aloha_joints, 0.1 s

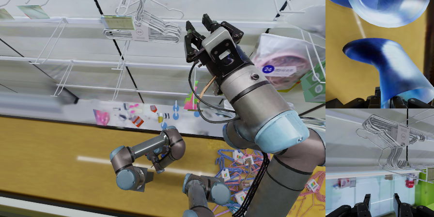R joints 82 -107 66 -138 -52 1, 424 -35 1608, 87 49 0, -49 87 1, 41. L joints 36 22 103 -248 -107 49, 270 -8 203, 6 -59 -81, 94 -23 24, 14. Camera 81 -13 1883, 37 12 -92, 12 -99 -8
[0.621, 0.390, 1.800, -4.320, -1.859, 0.862, 0.16, 1.433, -1.864, 1.147, -2.417, -0.913, 0.011, 0.47]

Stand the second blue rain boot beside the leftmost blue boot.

[0.626, 0.406, 1.804, -4.333, -1.862, 0.868, 0.00, 1.433, -1.864, 1.147, -2.417, -0.913, 0.011, 0.46]
